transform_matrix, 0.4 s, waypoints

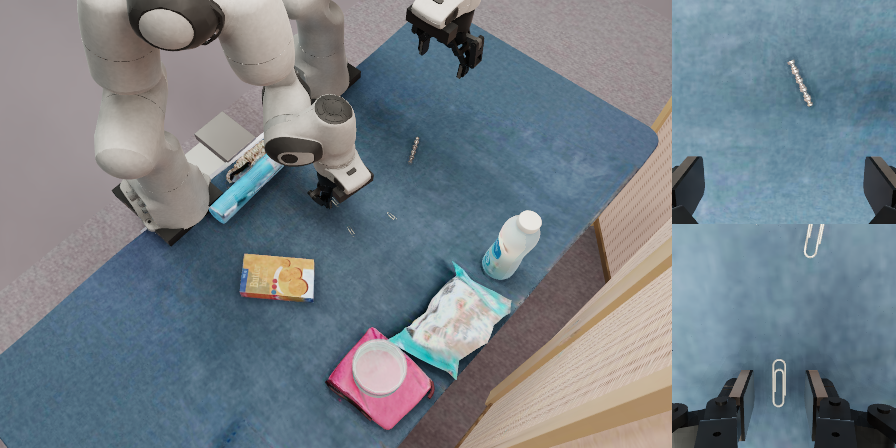R 261 0 19, 0 0 -100, -18 -98 0, 29. L 335 242 327, 2 0 -100, -100 2 -2, 85. Camera 699 -484 1163, -30 34 -89, 75 66 0
right matrix: 0.984 -0.176 0.000 0.261 -0.176 -0.984 -0.002 0.000 0.000 0.002 -1.000 0.019; gripper: 0.029
left matrix: -0.017 -1.000 0.023 0.335 -1.000 0.017 0.003 0.242 -0.003 -0.023 -1.000 0.327; gripper: 0.085

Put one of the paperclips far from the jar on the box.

right matrix: 0.984 -0.177 -0.001 0.262 -0.177 -0.984 -0.003 0.000 0.000 0.003 -1.000 0.019; gripper: 0.000
